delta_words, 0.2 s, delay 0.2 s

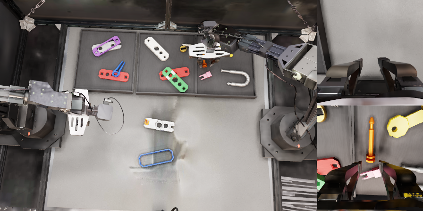R 188 1027 415, 0 100 -9, 100 0 4, 29. L -255 960 188, 0 100 0, -5 0 -100, 26. Camera 1061, 0 97 23, 100 0 0

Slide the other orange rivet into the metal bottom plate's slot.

R left 1 up 30 away 19 tipnear 13 cw 2 open 1 L right 0 tipaway 0 open 1
